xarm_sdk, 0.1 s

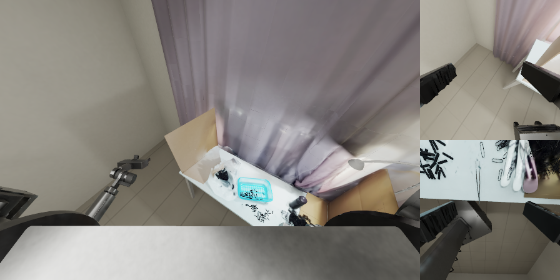R 167 -496 128, 0 0 -100, -54 -84 0, 96. L 635 530 363, 74 0 -67, 0 -100 0, 96. Base. Camera 61 0 1237, 66 1 -75, 0 -100 -1
right.set_servo_cartesian([167.0, -496.3, 128.5, -179.9, 0.1, -32.5])
right.set_gripper_position(850)
left.set_servo_cartesian([634.5, 529.8, 362.7, -180.0, -47.6, -0.2])
left.set_gripper_position(848)
base.move(0.0, 0.0, 0.0)

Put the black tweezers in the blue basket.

right.set_servo_cartesian([167.1, -496.4, 128.7, -179.9, 0.1, -32.5])
left.set_servo_cartesian([634.4, 529.8, 362.5, -180.0, -47.6, -0.2])
base.move(9.5, -1.5, 0.6)
